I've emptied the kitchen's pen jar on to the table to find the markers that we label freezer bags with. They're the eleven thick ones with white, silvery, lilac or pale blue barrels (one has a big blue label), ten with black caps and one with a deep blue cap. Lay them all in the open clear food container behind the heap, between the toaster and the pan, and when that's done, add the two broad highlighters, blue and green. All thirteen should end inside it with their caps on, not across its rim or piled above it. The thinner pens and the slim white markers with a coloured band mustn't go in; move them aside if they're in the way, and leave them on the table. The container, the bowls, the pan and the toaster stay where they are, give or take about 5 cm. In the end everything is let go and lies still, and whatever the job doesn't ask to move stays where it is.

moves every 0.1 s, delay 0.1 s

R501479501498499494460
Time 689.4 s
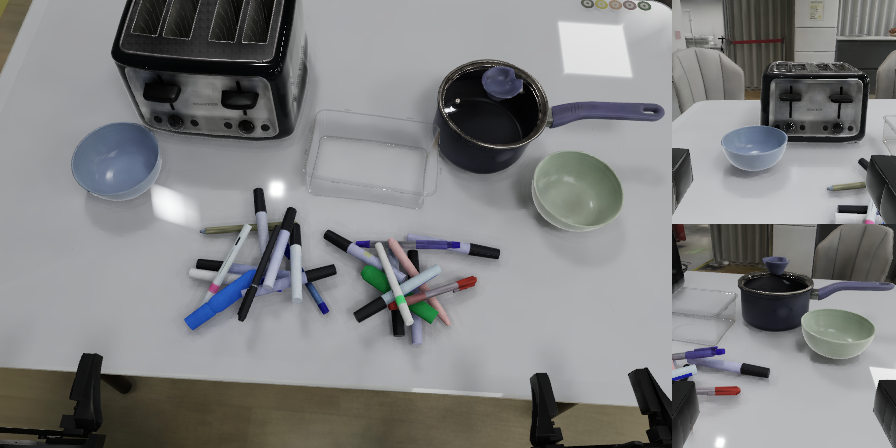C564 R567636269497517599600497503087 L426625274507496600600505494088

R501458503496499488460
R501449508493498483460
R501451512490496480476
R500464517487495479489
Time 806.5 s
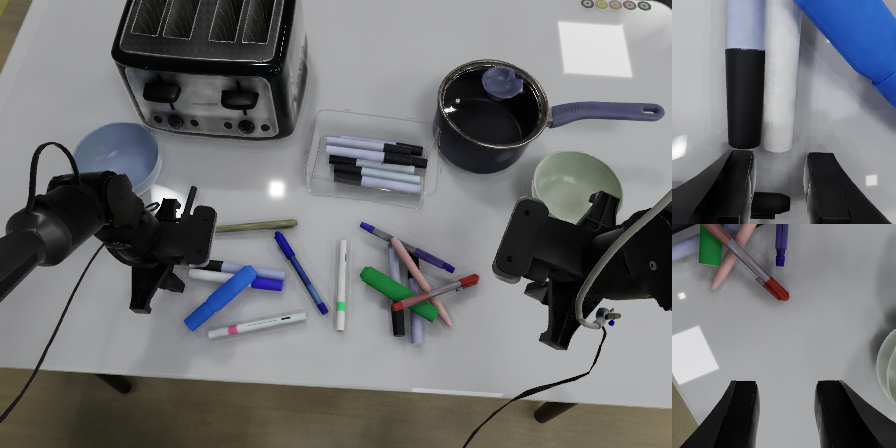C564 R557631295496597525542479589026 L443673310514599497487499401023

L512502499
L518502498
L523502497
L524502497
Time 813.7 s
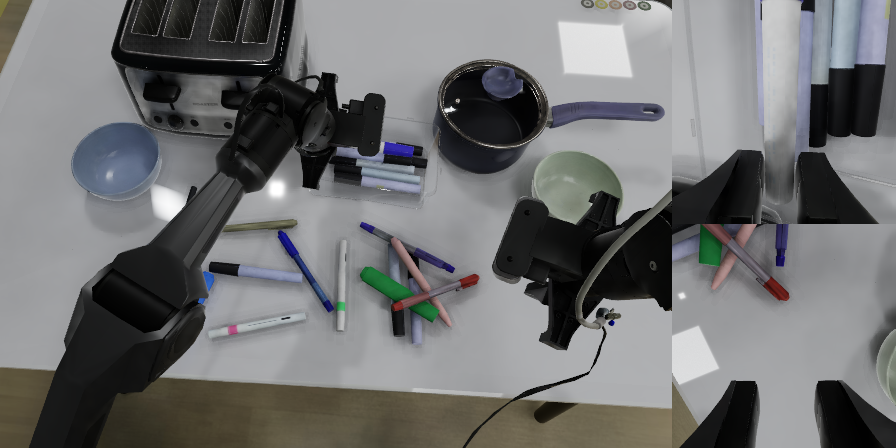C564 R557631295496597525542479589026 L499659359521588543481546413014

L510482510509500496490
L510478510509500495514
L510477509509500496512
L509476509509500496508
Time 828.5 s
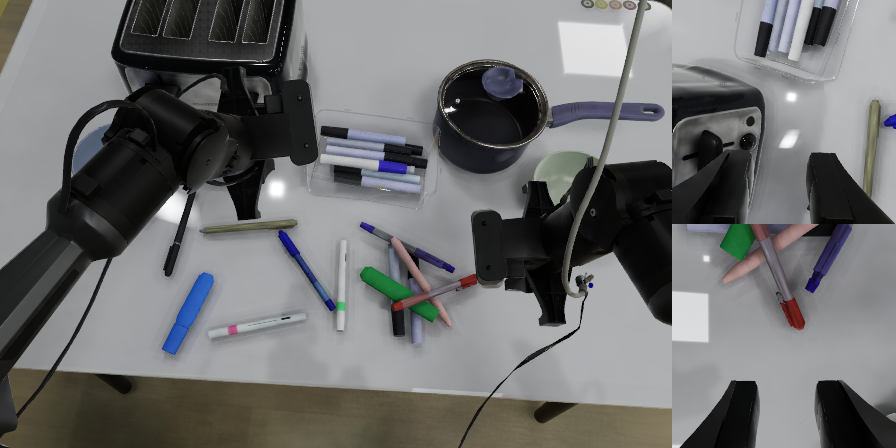C564 R553643302492599510500490600026 L477627333518584552508551414026

R498505504497493502500 L473519477488492500500
R498506503497492502500 L473521477488492500500
R497507503497491501500 L471523474488492500500
R496508503496490501500 L466525470486491500500
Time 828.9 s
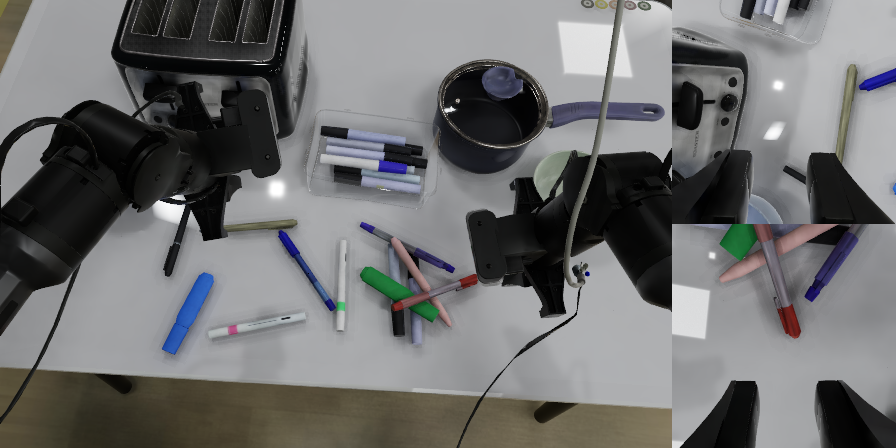C564 R552646304491599507490492599026 L468625326515586549515547413026

R497505501497492502500 L474525477487493500500
R497506501497492502500 L475525476487493500500
R496507502497491502500 L472526473487492500500
R496509503496490502500 L467526469486492501500
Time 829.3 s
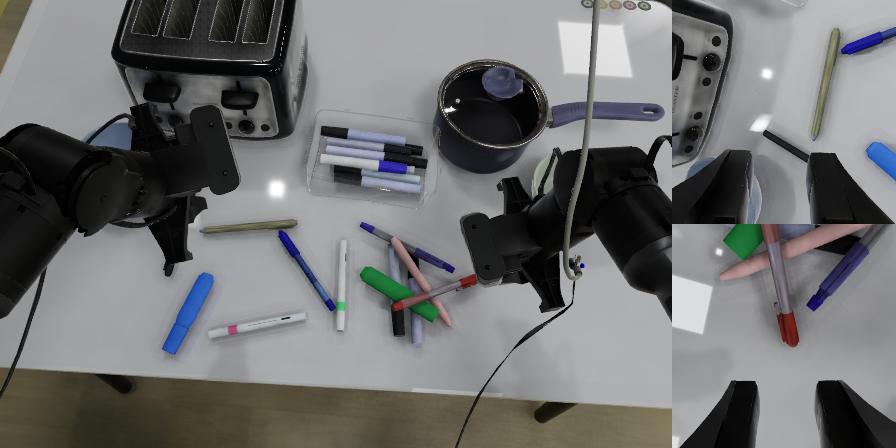C564 R552649305490599504480494598026 L458625319512588546522543412026

R497506502496492502500 L475526476487493501500
R497506501497493503500 L475526476487494500500
R497507500497493503500 L472527473486494500500
R497508500497492502500 L469527470485493500500
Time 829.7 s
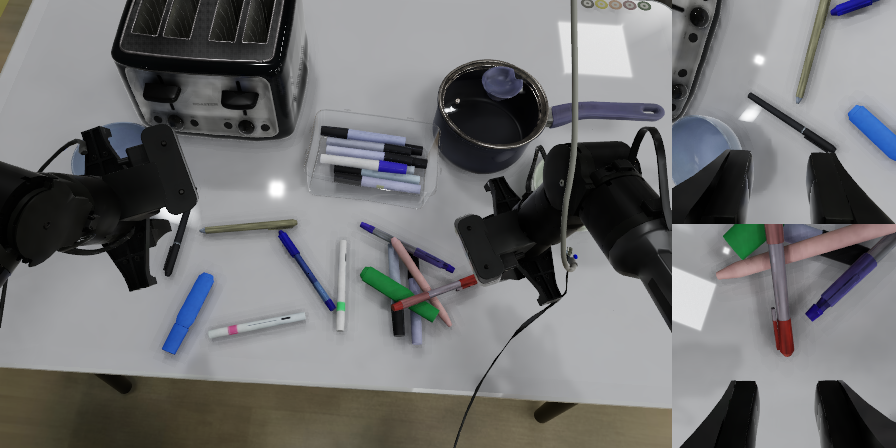C564 R551652307489599500470497595026 L448625312509589544529540413026

R498506501497494502500 L477526475486495501500
R498505500498496502500 L481527478487496501500
R498504499498497502500 L483527480487497500500
R498503499499498502500 L484527481487497500500
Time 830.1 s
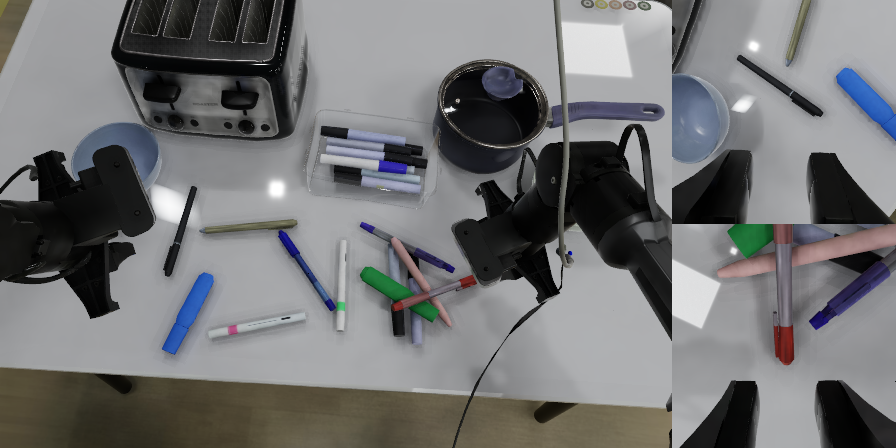C564 R550655307488599497464498593026 L440624305506590542534538414026

R498503498 L487527483487497500500
R498502498 L490527486487498499500
R498502496498499502500 L492527488487498499500
R498502495497499502500 L493527489487499499500
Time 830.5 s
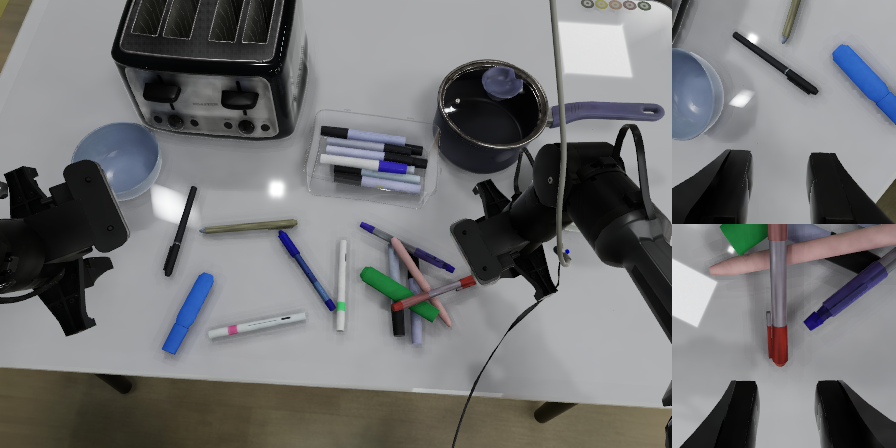C564 R550657308488599498462497593026 L435624301505591542536537414026

R498502495497499502500 L494527489487499499500
R499502495498499502500 L495527489487499499500
R499501495 L495527489487498499500
R499501495 L497527491487499498500
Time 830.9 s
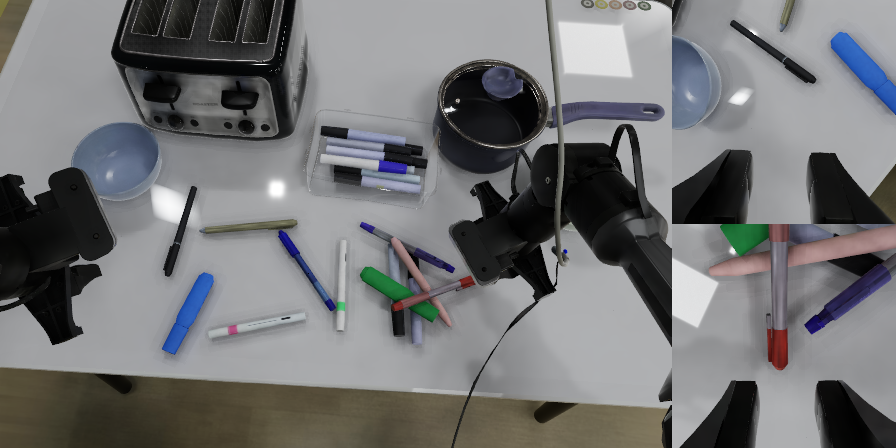C564 R550658309488599497461498592026 L432625299504591541536537415026

R499500494497500502500 L499526493487499498500
R499500494497500502500 L501526495487500498500
R499499494497500501500 L502526496487499498500
R500499494 L502526496487499498500
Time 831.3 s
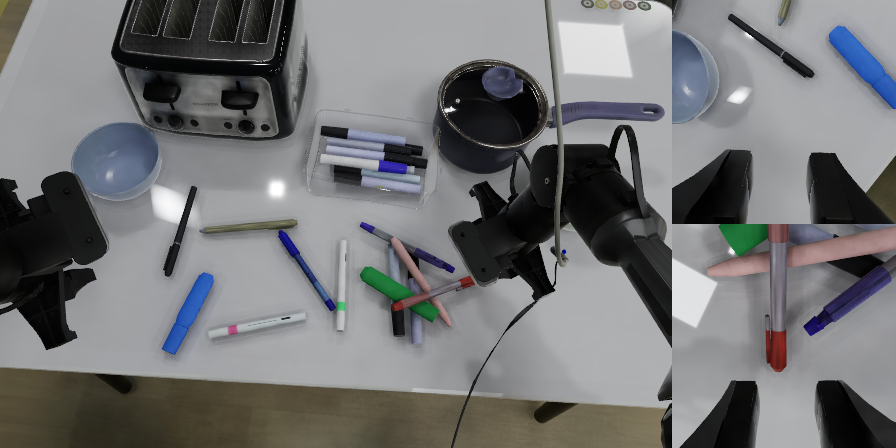C564 R549658309487599497460497592026 L431625298504591541537536414026

R500499495 L502526496487499498500
R500499495 L502524497489500499500
R500499496 L501518499492500499500
R500499498 L501511499495500500500
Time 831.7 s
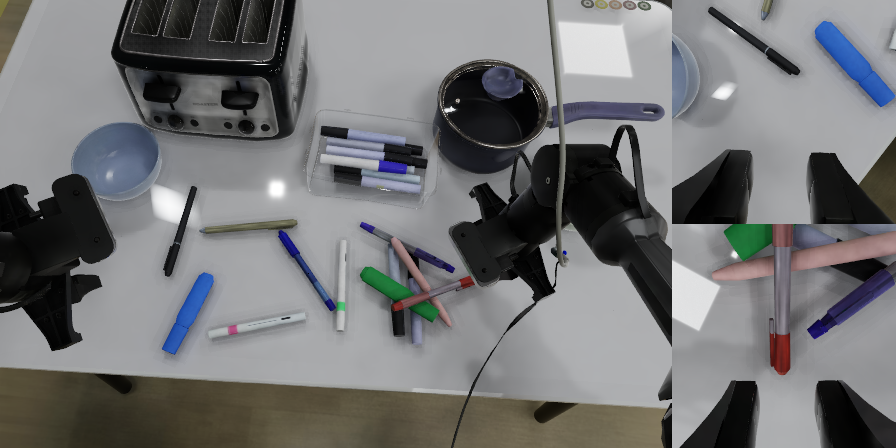C564 R549658308487599496461499592026 L431629297505594534538530412026

L500506499
L500503499
hold
hold
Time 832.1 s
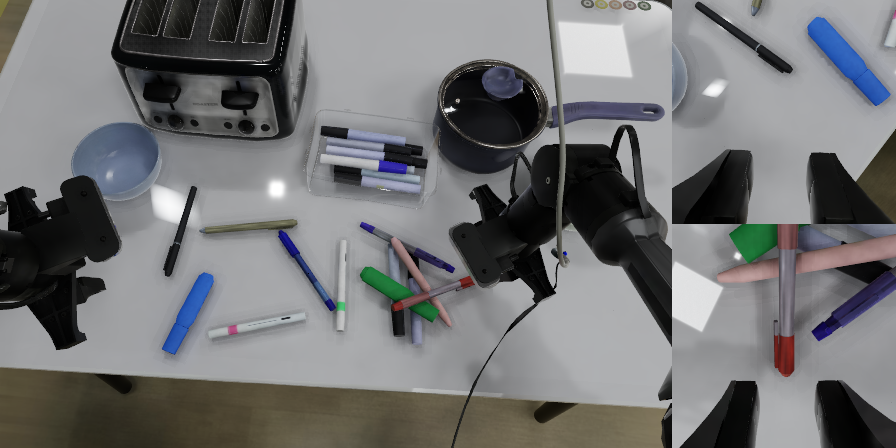C564 R549658307487599495461499592026 L431631297505595531538527411026

hold
R498514500
R495529499500501500500
R493540499
R492539500
R492533501
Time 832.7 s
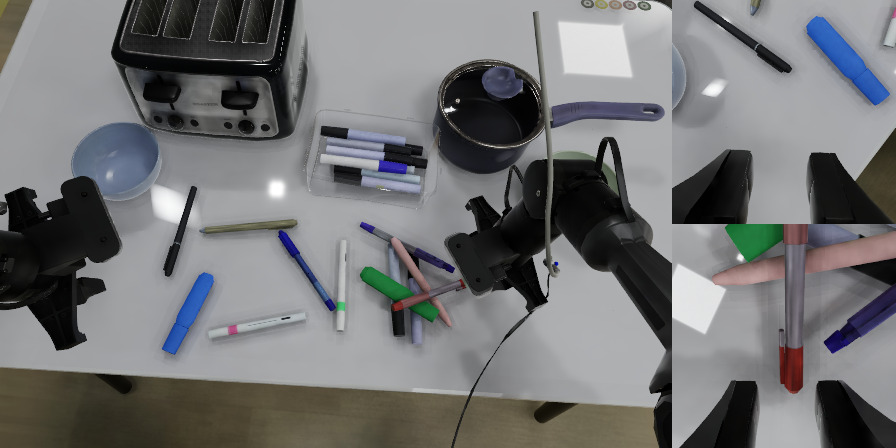C564 R549666306487599494462501592026 L431631297505595531538527411026

R494523501
R495515501
R496510501
R496507501
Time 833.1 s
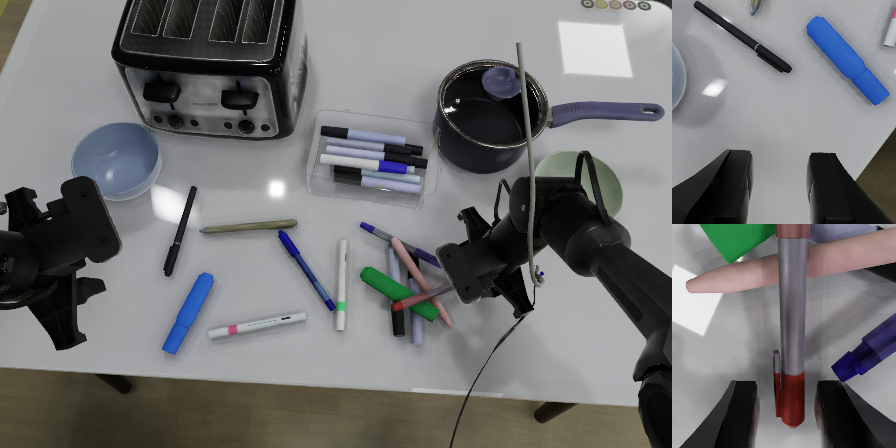C564 R548672306486599494462500593026 L431631297505595531538527411026

R496505500501499499473
R496504500501499499473
R497505499500499499488
R498505499500500499491
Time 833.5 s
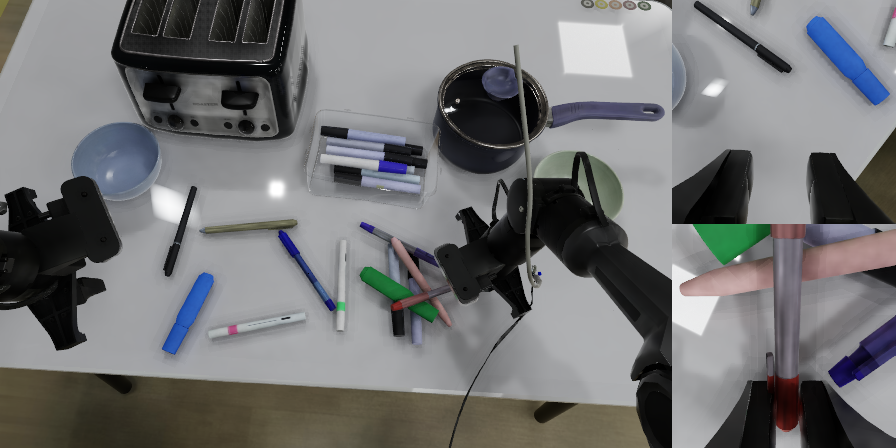C564 R548673307486599495462500593010 L431631297505595531538527411026

R498504499500500499491
R498504499500500499491
R500490500
R502475500
R502458499
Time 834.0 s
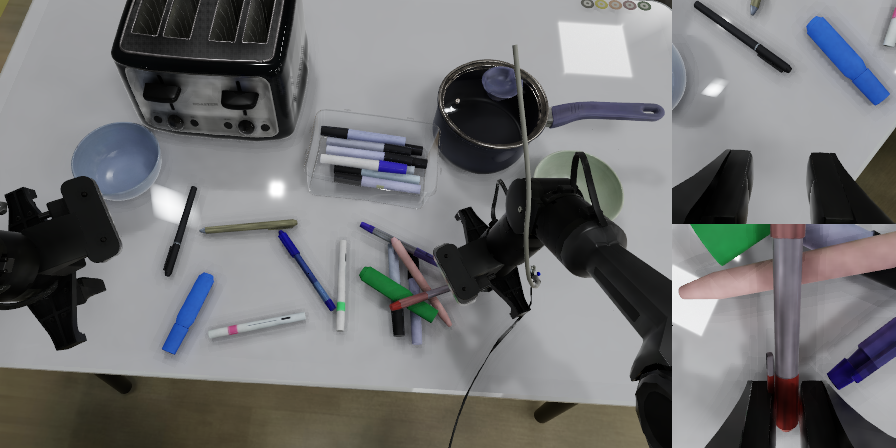C564 R547672307486599494462500593010 L431631297505595531538527411026

R502443500
R502455500
R502474499
R502489499
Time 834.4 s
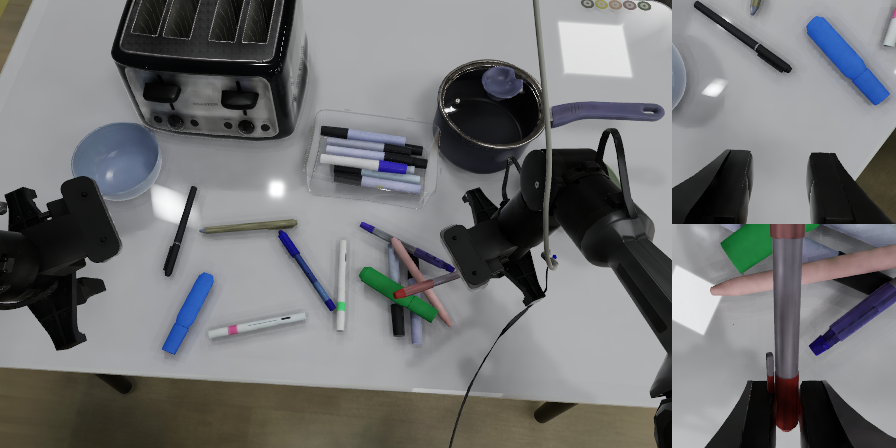C564 R547659307486599494462500592010 L431631297505595531538527411026

R502493500
R502493501
R502493501
R501494501
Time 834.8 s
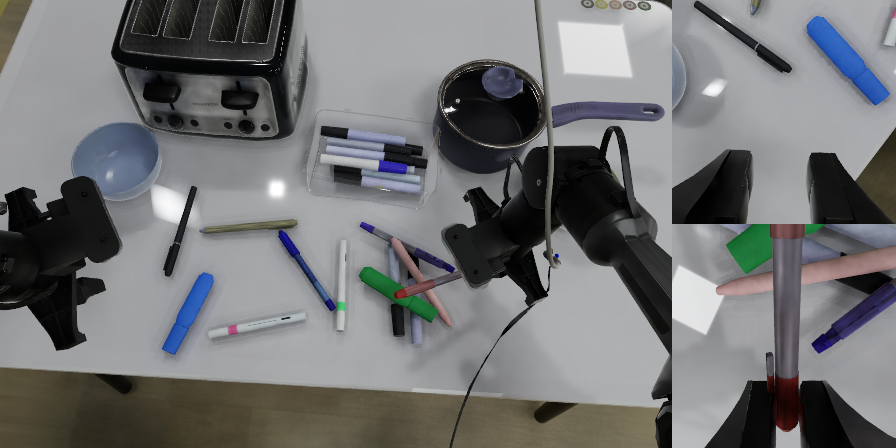C564 R547659307487599494462501592010 L431631297505595531538527411026

R501496500
R501498500
hold
hold
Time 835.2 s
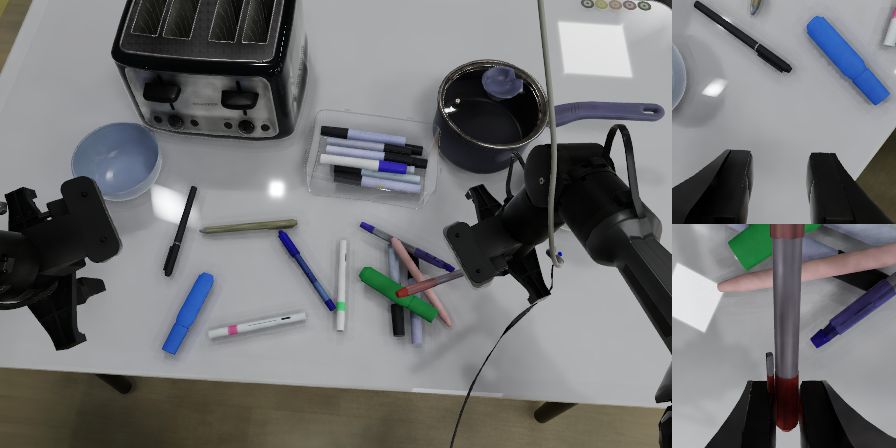C564 R548657307487599494462500592010 L431631297505595531538527411026

hold
R515502501502500497491
R530503502504500494491
R542505502505500491491
R536506503504500492491
R536509504505500491491
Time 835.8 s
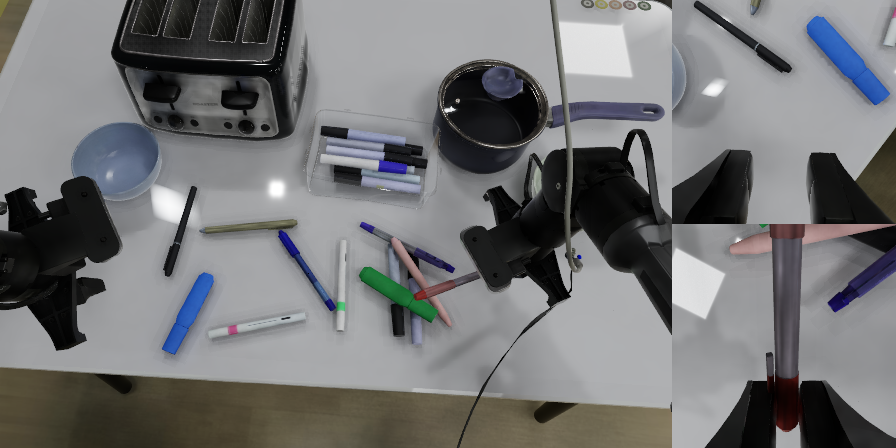C564 R556657306493600497462500593010 L431631297505595531538527411026

R540512504505500490491
R544513504506500489491
R537511504505499490491
R525516504504499493491
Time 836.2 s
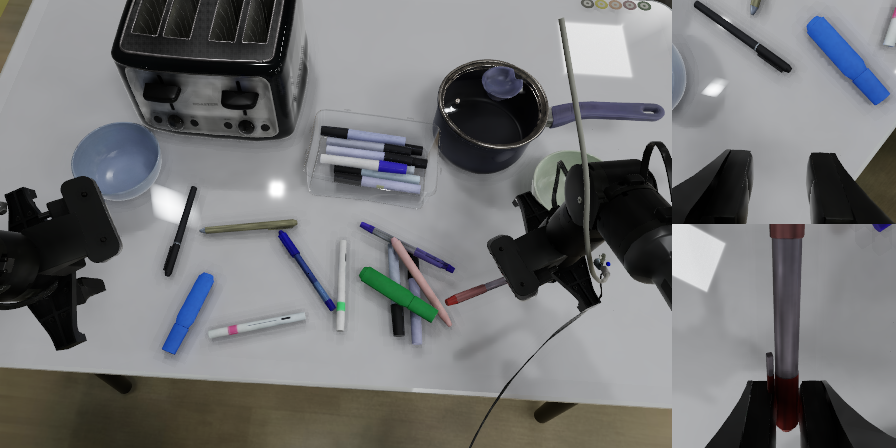C564 R567660306503600501463501593010 L431631297505595531538527411026

R516521504503499496491
R512523503503499497491
R510523503502499497491
R510522503
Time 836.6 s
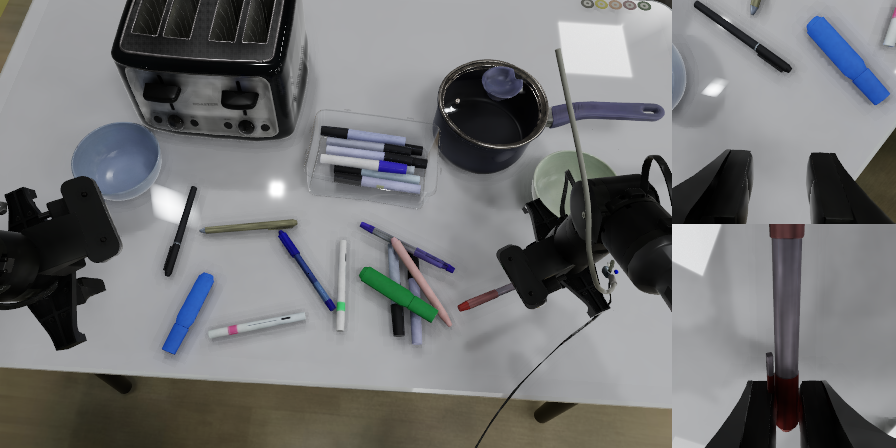C564 R571664306507600504463499593010 L431631297505595531538527411026

R509519503
R509517502
R508517502500500498491
R508517501
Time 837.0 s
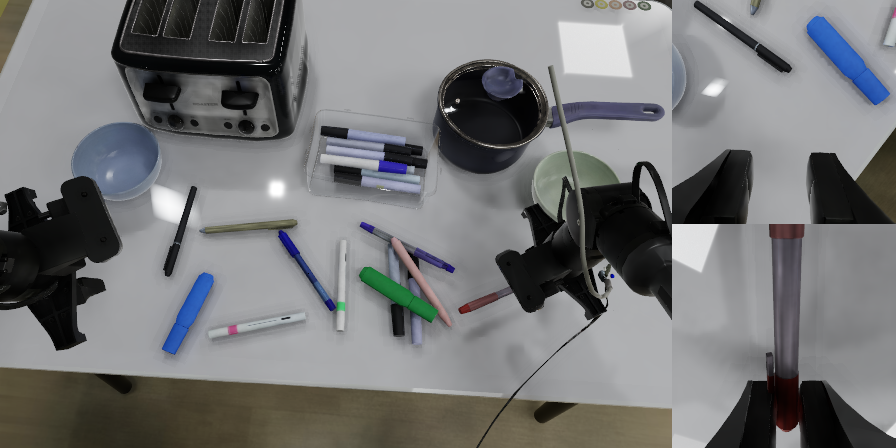C564 R572667306508600504463499593010 L431631297505595531538527411026

R508517501501500498491
R507514501
R507512501500500498516
R506510501500499498516
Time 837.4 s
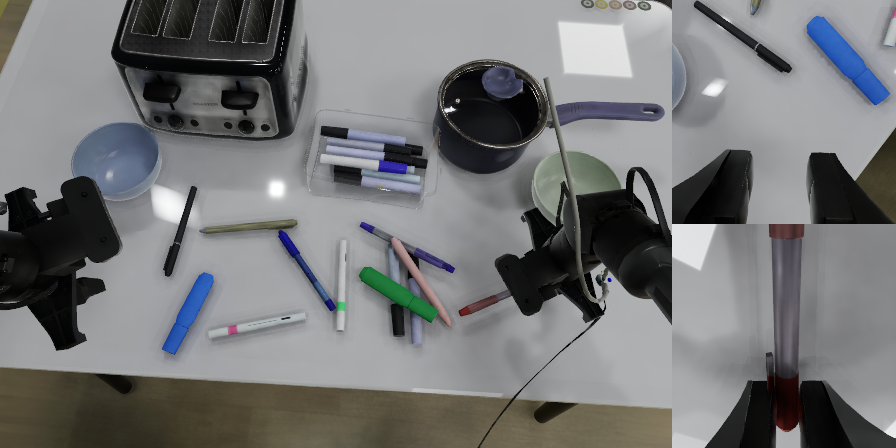C564 R573670306509599505463499593011 L431631297505595531538527411026

R506509501500499498511
R505508501
R505508501
R504506500
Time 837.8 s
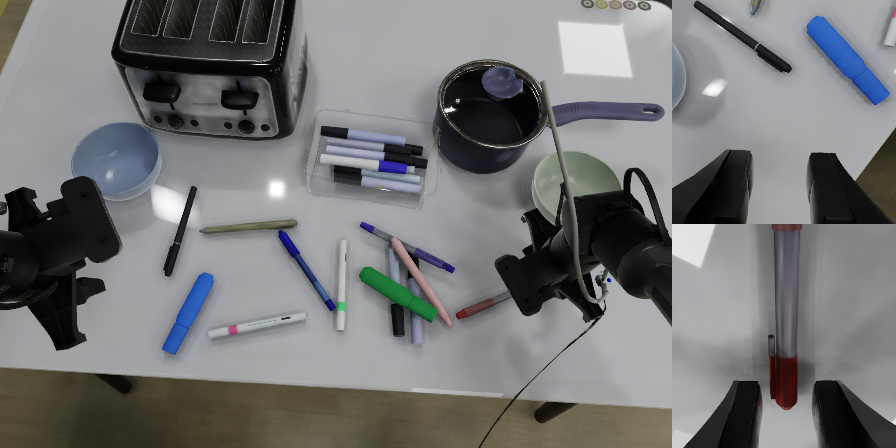C564 R574671307510599505463499593024 L431631297505595531538527411026

R503504500
R501502500
hold
hold
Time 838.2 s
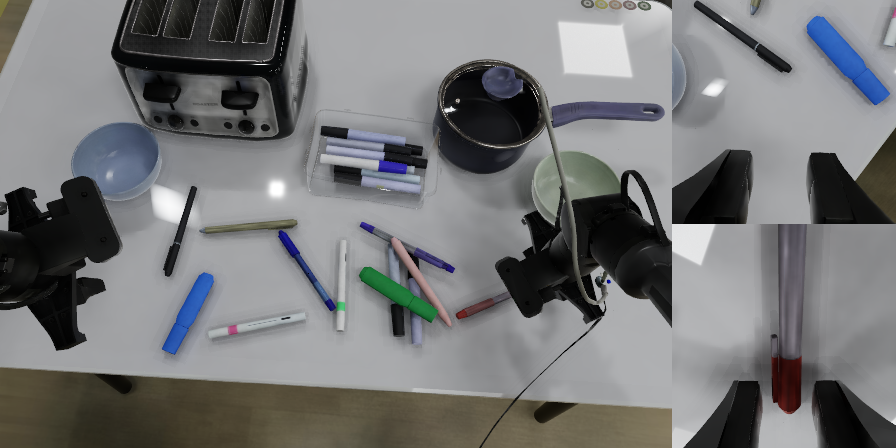C564 R575672307511599505462500593024 L431631297505595531538527411026

hold
R486484499500504502513
R472469497501508503513
R460467498502513505506
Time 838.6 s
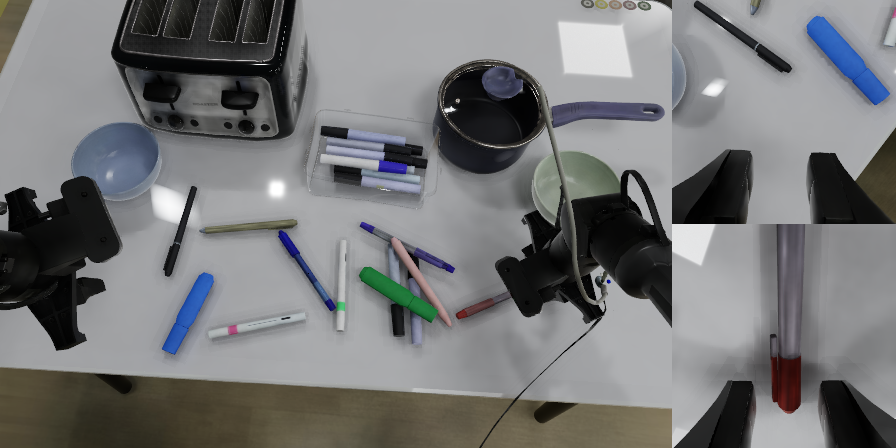C564 R574671307511599504464500593033 L431631297505595531538527411026

R453471498502517506500
R460481498501515506500
R460484497501517506500
R457484498502519507500
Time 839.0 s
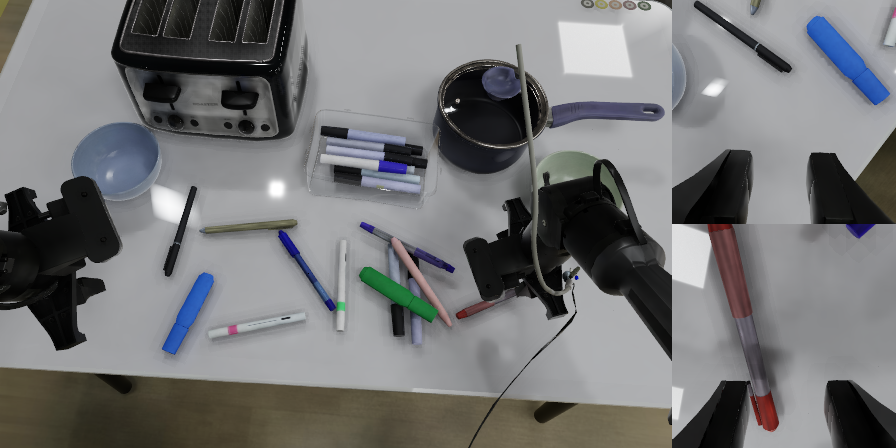C564 R562664307508600505480497598036 L431631297505595531538527411026

R467486498501515506500
R465486498501516507500
R461485498501517508500
R456484498501521509500
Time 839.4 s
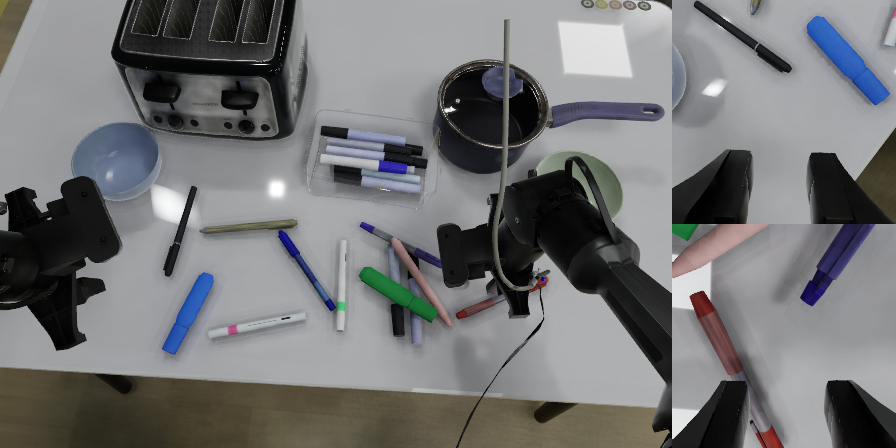C564 R552661307505600506497494600036 L431631297505595531538527411026

R452484498500523509500
R451484497500523509500
R451485497499523509500
R450485496499523510500
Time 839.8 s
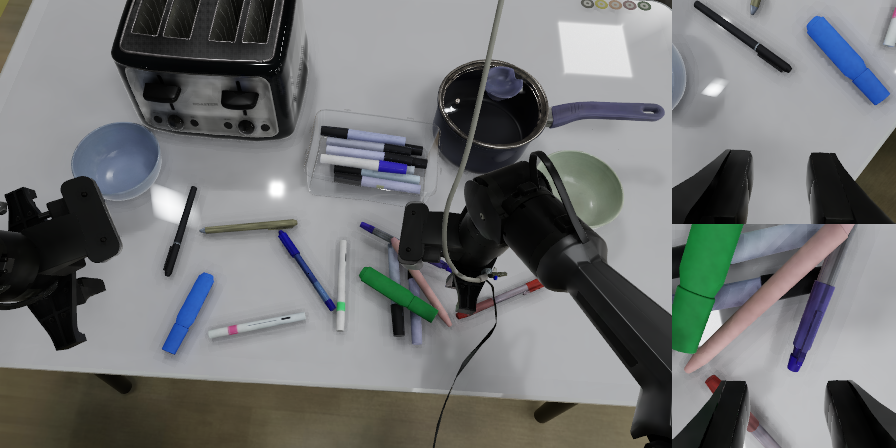C564 R539658308499600507522493597036 L431631297505595531538527411026

R450484496498522510500
R461487496499516508500
R465489497499513507500
R467490497499510506500
